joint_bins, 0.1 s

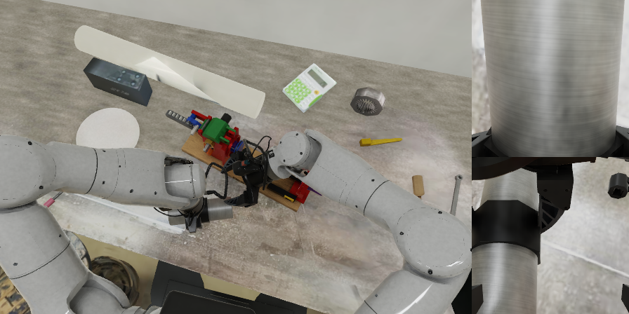R joints 19 -60 -36 -92 71 3 49, 371 52 104, -24 66 -71, 94 34 0, 83. L joints -46 -59 59 -127 74 -44 3, 295 134 39, 1 -2 -100, 94 35 0, 68. Camera 105 -29 965, 38 9 -92, 23 -97 0

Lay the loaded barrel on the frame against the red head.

130 129 128 129 127 128 131 236 124 130 127 128 128 125 132 76
